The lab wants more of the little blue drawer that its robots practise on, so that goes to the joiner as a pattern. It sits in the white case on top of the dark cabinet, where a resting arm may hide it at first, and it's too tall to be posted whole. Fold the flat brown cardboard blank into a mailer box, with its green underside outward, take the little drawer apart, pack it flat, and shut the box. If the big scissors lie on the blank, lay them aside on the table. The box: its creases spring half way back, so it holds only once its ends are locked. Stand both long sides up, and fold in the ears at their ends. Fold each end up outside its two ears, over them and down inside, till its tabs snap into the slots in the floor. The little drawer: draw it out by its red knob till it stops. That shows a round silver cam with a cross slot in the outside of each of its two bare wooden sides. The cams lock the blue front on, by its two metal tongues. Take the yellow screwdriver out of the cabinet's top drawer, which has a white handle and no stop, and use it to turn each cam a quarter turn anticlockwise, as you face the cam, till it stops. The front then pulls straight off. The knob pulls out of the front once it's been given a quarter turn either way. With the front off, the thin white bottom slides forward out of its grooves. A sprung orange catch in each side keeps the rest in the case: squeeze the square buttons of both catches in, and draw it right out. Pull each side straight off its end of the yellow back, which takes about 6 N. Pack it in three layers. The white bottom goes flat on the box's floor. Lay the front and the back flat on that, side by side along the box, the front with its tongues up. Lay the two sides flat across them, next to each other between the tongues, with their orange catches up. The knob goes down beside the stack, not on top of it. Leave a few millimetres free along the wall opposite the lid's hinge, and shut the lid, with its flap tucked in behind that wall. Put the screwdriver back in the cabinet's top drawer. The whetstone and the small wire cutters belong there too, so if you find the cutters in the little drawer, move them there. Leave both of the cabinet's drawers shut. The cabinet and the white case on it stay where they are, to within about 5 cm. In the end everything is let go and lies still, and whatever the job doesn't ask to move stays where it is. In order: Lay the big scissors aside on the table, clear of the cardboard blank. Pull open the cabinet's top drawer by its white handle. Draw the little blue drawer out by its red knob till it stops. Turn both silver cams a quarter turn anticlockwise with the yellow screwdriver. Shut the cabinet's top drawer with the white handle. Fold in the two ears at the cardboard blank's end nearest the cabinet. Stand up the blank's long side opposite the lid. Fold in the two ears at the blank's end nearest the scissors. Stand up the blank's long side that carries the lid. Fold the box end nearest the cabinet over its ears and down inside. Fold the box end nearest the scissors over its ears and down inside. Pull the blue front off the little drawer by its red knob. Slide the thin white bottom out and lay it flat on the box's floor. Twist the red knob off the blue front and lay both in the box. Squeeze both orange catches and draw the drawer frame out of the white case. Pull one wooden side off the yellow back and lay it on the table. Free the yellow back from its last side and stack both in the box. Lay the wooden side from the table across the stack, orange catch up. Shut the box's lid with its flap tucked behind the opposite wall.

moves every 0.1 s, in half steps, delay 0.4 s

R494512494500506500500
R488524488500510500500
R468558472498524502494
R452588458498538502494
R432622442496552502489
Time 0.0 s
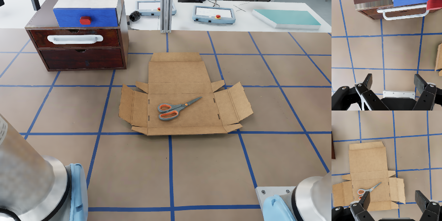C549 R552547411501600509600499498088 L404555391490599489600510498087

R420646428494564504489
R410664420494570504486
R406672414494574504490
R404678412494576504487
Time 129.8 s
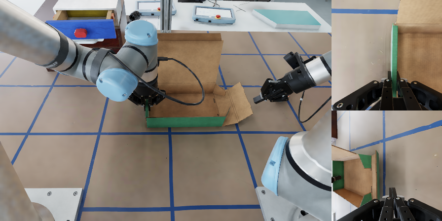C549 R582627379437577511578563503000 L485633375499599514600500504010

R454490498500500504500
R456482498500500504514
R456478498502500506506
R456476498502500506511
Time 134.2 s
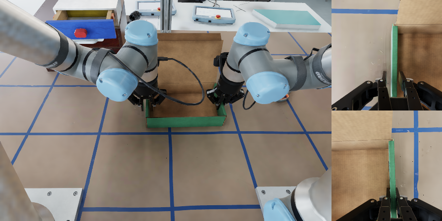C549 R552634377500599514600500504010 L485633375499599514600500504029

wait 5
R500500500500500500520
R500500500500500500520
R500500500500500500520
R500500500500500500520
R500500500500500500518
hold
hold
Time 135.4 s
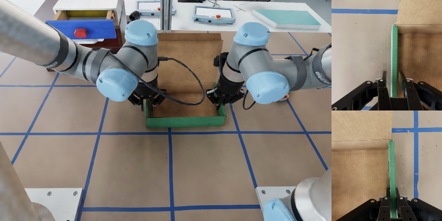C549 R552634377500599514600500504011 L485633375499599514600500504029

hold
hold
hold
hold
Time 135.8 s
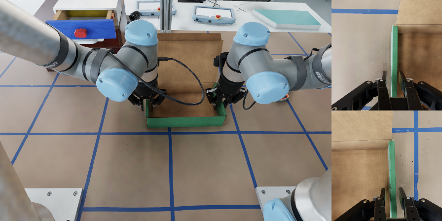C549 R552634377500599514600500504030 L485633375499599514600500504029

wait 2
R500484500
R500468500
R502440498
R502416498
R522400482 L500484500
R542390468 L500470500
R568384450 L500440500
R588382434 L498416500
R582402436 L480400484
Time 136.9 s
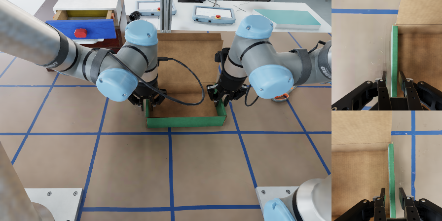C549 R552628377500599513600500504030 L485633375499599514600500504029

R572420442 L462390468
R548448460 L436384446
R528470474 L418382430
R516484486 L422400430
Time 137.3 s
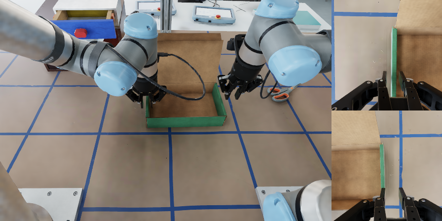C549 R559614372500599513600500504030 L485628375499599513600500504029

R508492492 L432420438
R504496496 L454448456
L472468472
L484484484
